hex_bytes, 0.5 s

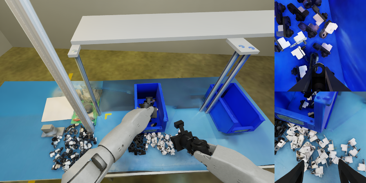R 213 733 313, -23 77 60, 93 -1 37, 51. L 95 819 514, 23 88 41, 97 -19 -13, 19. Base. Camera 909, 0 75 66, 100 0 0

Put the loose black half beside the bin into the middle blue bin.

7FF7E28038168098036F57687E29787B874B7F3EEA800800800
